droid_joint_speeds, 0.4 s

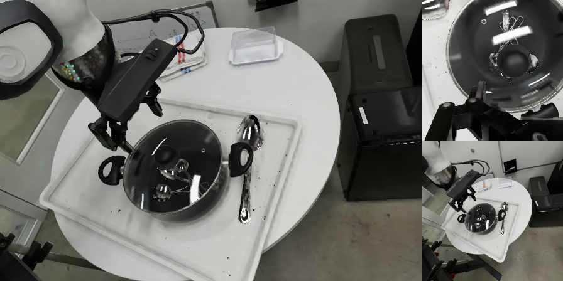R joints -23 22 12 -133 -8 154 -93, 510 -81 232, 0 0 -100, -100 0 0, 88. Camera 358 -449 615, 38 48 -79, 48 -83 -27

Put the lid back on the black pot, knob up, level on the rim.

done
